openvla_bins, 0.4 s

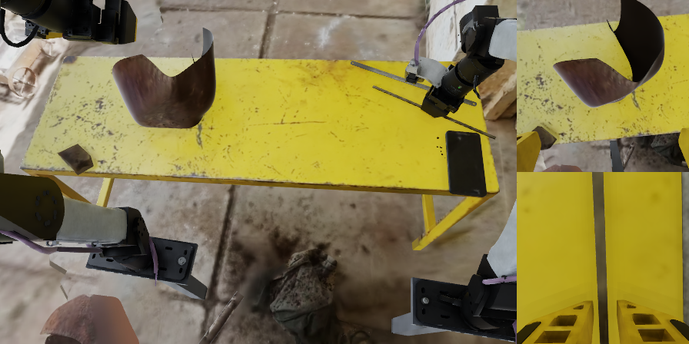R 389 -150 826, -13 30 94, 55 -77 32, 15. L -252 -221 567, 16 -6 99, 98 11 -15, 94. Camera 718, -8 -44 -89

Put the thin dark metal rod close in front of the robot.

127 120 115 130 129 129 0 128 128 128 128 128 128 255
